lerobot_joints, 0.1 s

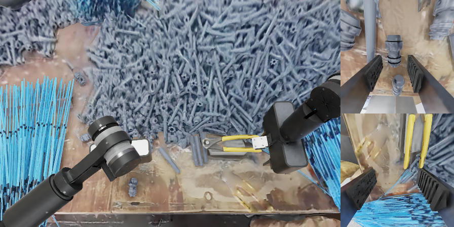R joints -49 77 60 -87 32 116 -59, 527 -240 124, 0 0 -100, 100 2 0, 60. L joints -117 -99 141 -81 -16 103 -60, 516 133 34, 1 -1 -100, 10 -99 1, 39. Camera 348 5 746, 42 1 -91, 0 -100 -1
{"right_j1.pos": -49.0, "right_j2.pos": 76.7, "right_j3.pos": 60.4, "right_j4.pos": -86.7, "right_j5.pos": 32.2, "right_j6.pos": 116.2, "right_j7.pos": -59.3, "right_grip.pos": 76, "left_j1.pos": -117.2, "left_j2.pos": -98.9, "left_j3.pos": 141.4, "left_j4.pos": -80.6, "left_j5.pos": -16.4, "left_j6.pos": 103.2, "left_j7.pos": -60.0, "left_grip.pos": 49}

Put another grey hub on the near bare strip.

{"right_j1.pos": -49.0, "right_j2.pos": 76.7, "right_j3.pos": 60.4, "right_j4.pos": -86.7, "right_j5.pos": 32.2, "right_j6.pos": 116.2, "right_j7.pos": -59.3, "right_grip.pos": 75, "left_j1.pos": -117.0, "left_j2.pos": -98.2, "left_j3.pos": 142.6, "left_j4.pos": -79.3, "left_j5.pos": -17.1, "left_j6.pos": 101.0, "left_j7.pos": -60.4, "left_grip.pos": 42}
